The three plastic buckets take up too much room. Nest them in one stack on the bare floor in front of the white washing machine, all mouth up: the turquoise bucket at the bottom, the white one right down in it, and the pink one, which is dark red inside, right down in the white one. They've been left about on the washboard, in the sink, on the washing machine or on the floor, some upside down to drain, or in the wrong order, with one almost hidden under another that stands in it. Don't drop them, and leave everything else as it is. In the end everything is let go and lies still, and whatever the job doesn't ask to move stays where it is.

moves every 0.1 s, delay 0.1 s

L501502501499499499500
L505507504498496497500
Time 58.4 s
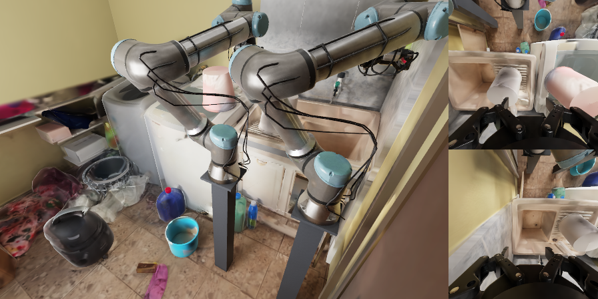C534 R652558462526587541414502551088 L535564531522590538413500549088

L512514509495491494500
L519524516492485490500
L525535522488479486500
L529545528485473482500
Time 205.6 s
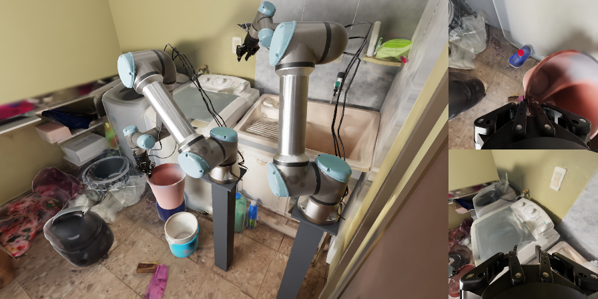C534 R527564581472579554589501545046 L388718494514599495599485495006

L543580442
L540565449
L534550458
L526535469
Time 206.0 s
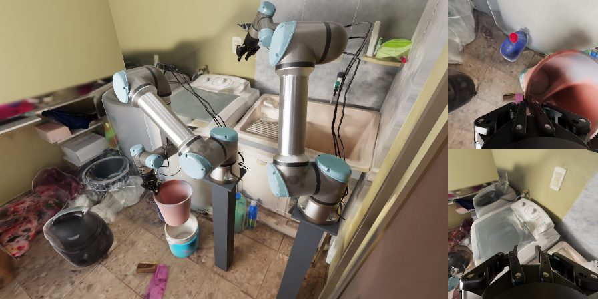C534 R527564581472579554589501545046 L398738480515599494599485493006

L517522480
L510513489
L505507494
L503504497
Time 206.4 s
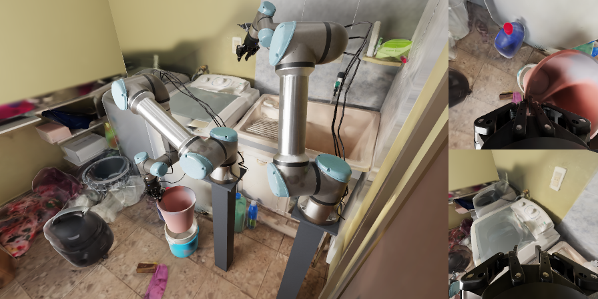C534 R527564581472579554589501545046 L402744474515599493599485493006

L502502499
hold
hold
hold
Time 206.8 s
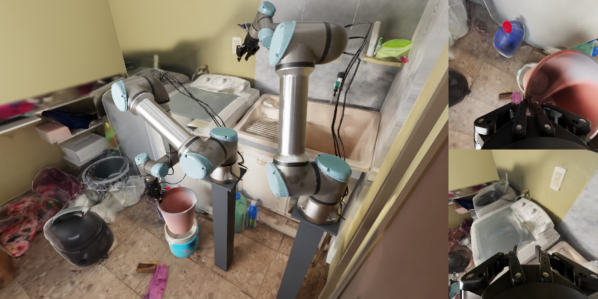C534 R527564581472579554589501545046 L403745473515599493599485493006

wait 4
L498499501
L498499501
hold
hold
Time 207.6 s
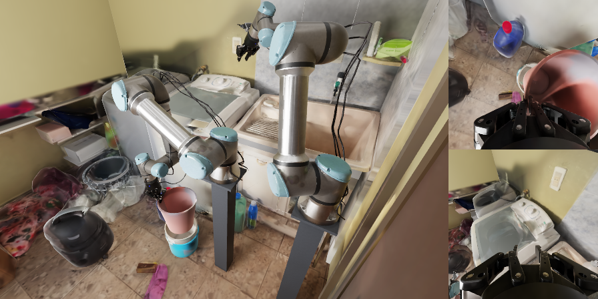C534 R527564581472579554589501545046 L403745473515599493599485493006

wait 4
L501506501500501500494
L501512503500502499494
L501517505500503499494
L502518505500503499494
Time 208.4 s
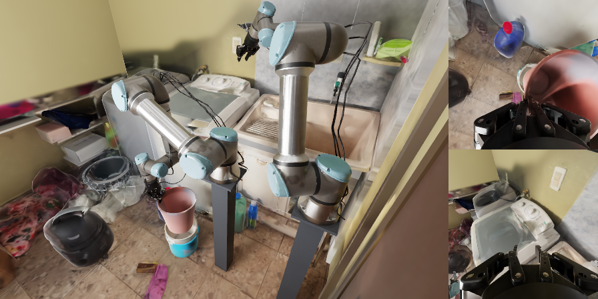C534 R527564581472579554589501545046 L403746474515599493599485492006

L502520504
L502521503
L502523501
L501524501
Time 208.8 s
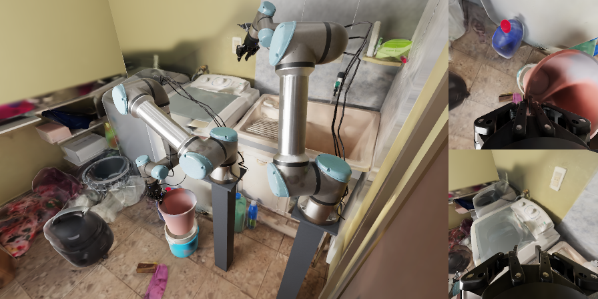C534 R527564581472579554589501545046 L403750475515599493598484490006

L501525500
L501525500
L501526500
L501526500
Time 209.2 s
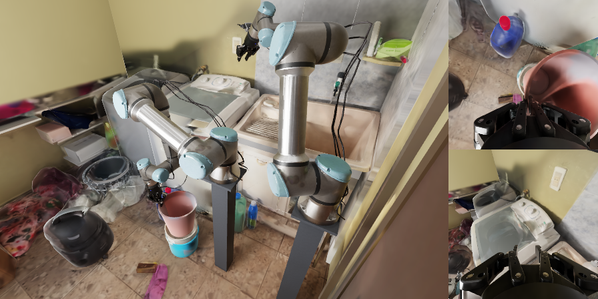C534 R527564581472579554589501545046 L403756475515599493598484490006

L501526500
L501526500
L501526500
L501526500
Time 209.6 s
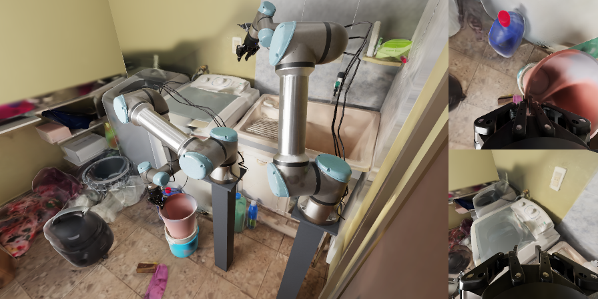C534 R527564581472579554589501545046 L403762475515599493598484490006

L501526500
L501525499
L502525499
L502525499
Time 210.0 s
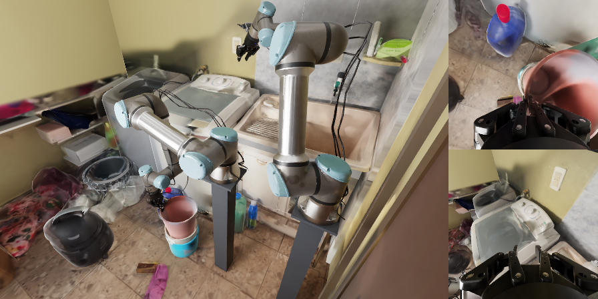C534 R527564581472579554589501545046 L402768475515599493598484490006

L502526499
L501526499
L501526500
L501526500
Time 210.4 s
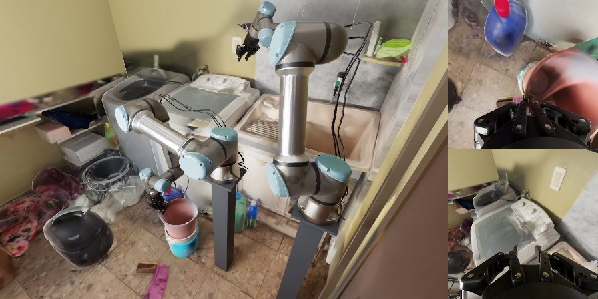C534 R527564581472579554589501545046 L402773475515599493598484490006

L501522499
L501518499
L501515499
L501513499
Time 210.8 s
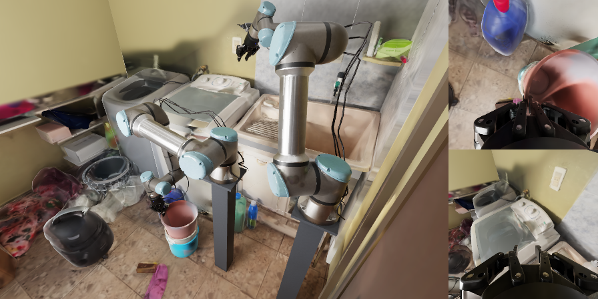C534 R527564581472579554589501545046 L402779475515599493598484490006

L502512499
L502512499
L502509499
L502506499
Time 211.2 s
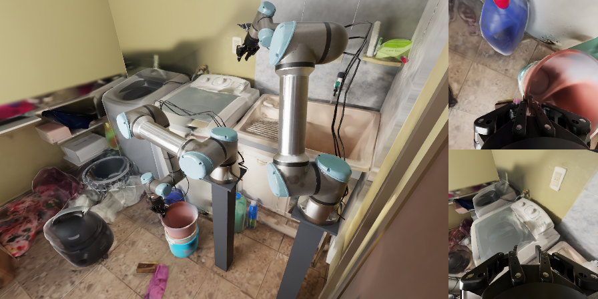C534 R527564581472579554589501545046 L402781475515599493598484490006

L501504499500500500540
L501503499500500500540
L501502499500500499540
L501502499500500499540
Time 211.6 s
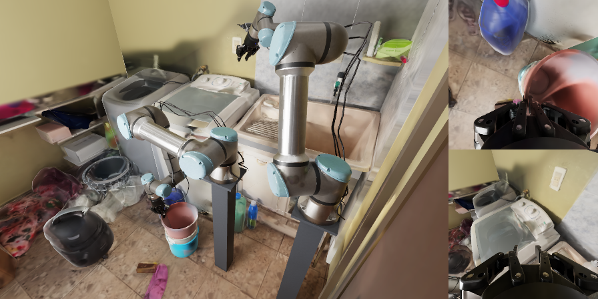C534 R527564581472579554589501545046 L402782475515599493598484490011

L502501499500500499531
L502501499500500500517
hold
hold
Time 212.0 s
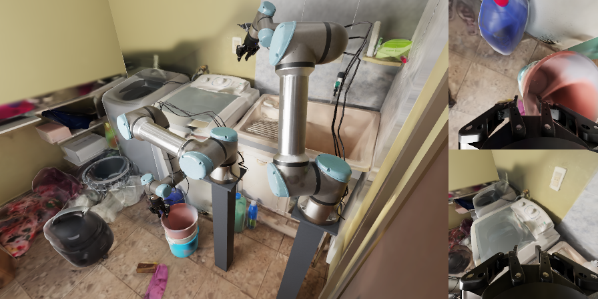C534 R527564581472579554589501545046 L402783475516599493598484490046

hold
hold
hold
hold
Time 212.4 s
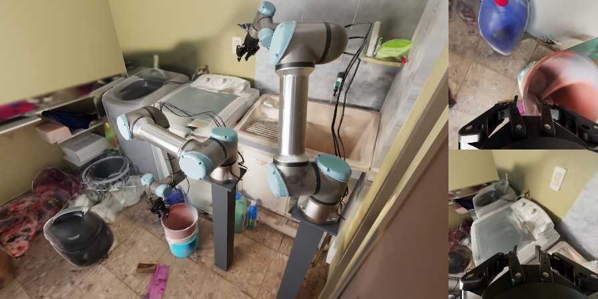C534 R527564581472579554589501545046 L403783475515599494598484490046

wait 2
L499495501
L498491501
L497487501
L496484502
L496482502
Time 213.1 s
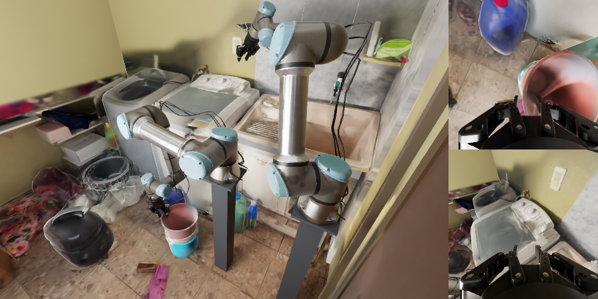C534 R527564581472579554589501545046 L403781475515599493598484490046

L496482502
L497480502
L497478501
L498477501500500500540
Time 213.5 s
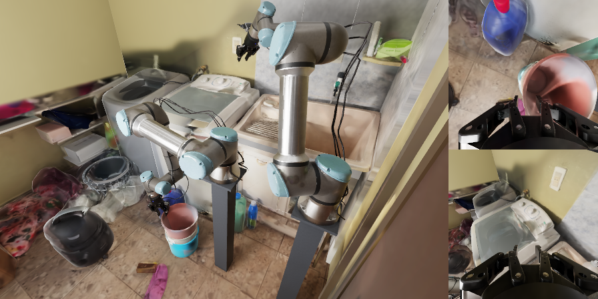C534 R527564581472579554589501545046 L402777475515599493598484490046

L498476500500500500540
L499476500500500500540
L499476500500500500540
L499481500500500500531
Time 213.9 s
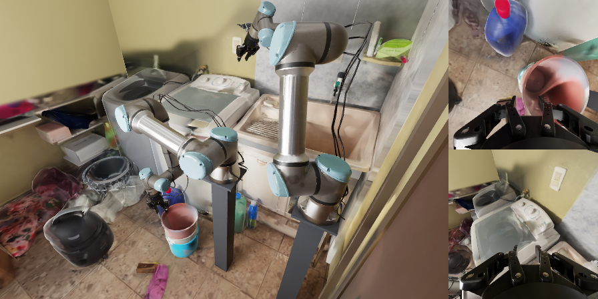C534 R527564581472579554589501545046 L402772475515599493598484490064

L499487500500500500517
L499492500
L499495500
L499497500
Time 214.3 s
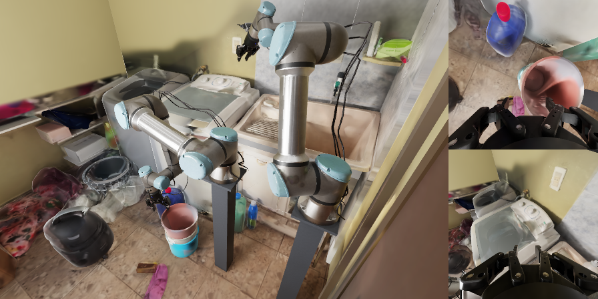C534 R527564581472579554589501545046 L402768475515599493598484490087

L499498501
hold
hold
hold
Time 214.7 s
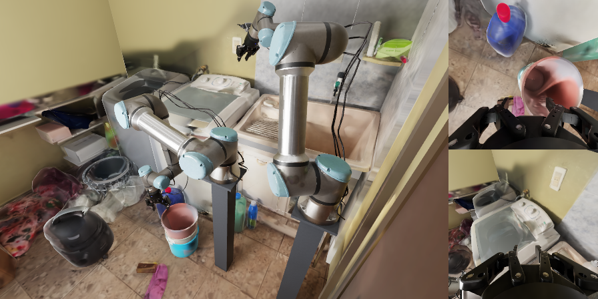C534 R527564581472579554589501545046 L402768475515599493598484490088

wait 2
L498491501
L494465504
L492432505
L494400504
L498380501
L505379497
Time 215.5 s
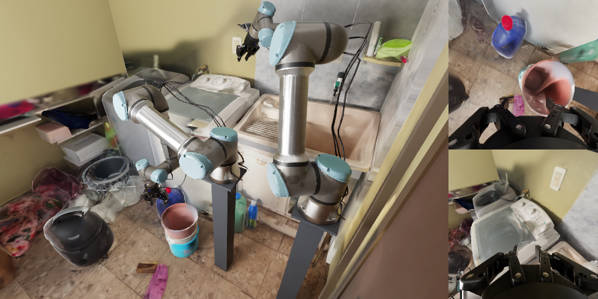C534 R527564581472579554589501545046 L400754477515599493598484490088

L508400494
L508431494
L507459495
L504479497
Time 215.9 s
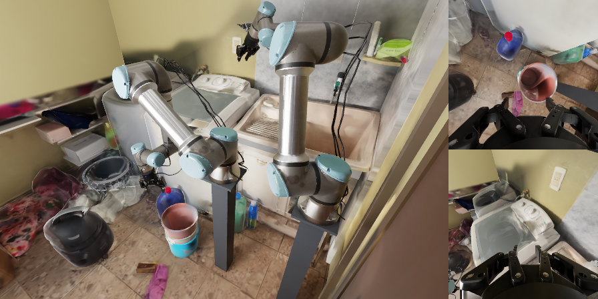C534 R527564581472579554589501545046 L401729476515599493598484490088

L503490498
L502496499
L501498499
hold
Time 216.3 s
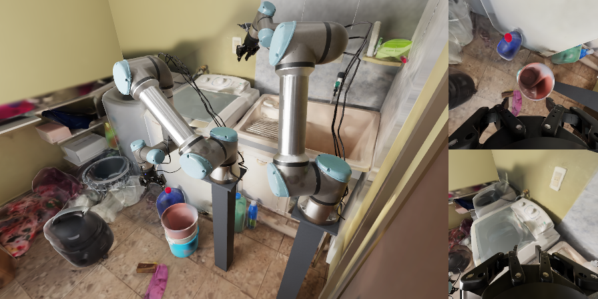C534 R527564581472579554589501545046 L402725475515599493598484490088

hold
hold
hold
hold
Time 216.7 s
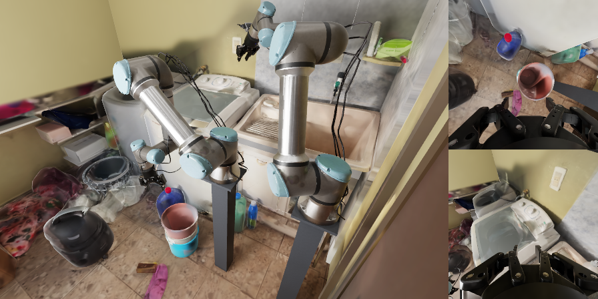C534 R527564581472579554589501545046 L402725475515599493598484490088

hold
hold
hold
hold
